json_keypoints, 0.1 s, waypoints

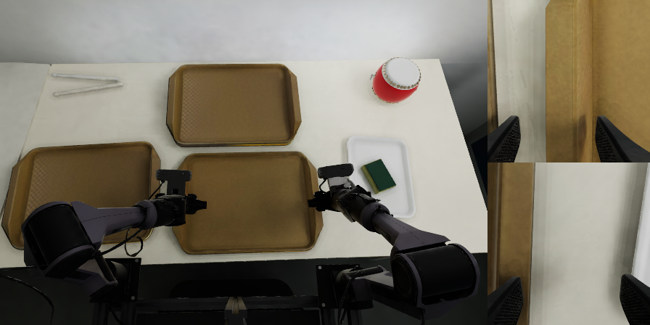R 234 -287 61, 33 -9 -94, 13 -98 14, 70. L 208 166 44, 33 16 -93, 5 -99 -15, 57. Camera -12 -13 942, 36 -1 -93, 3 -100 2
{"right": {"points": [194.3, -276.8, 174.0, 227.5, -243.1, 54.8, 239.5, -331.8, 67.3]}, "left": {"points": [168.0, 146.5, 155.7, 210.3, 127.9, 38.4, 206.2, 204.0, 50.2]}}

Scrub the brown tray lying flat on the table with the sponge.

{"right": {"points": [211.1, -319.9, 182.6, 248.1, -282.3, 65.7, 261.4, -371.3, 76.4]}, "left": {"points": [174.2, 147.1, 162.6, 216.4, 124.9, 46.9, 212.5, 195.4, 53.7]}}
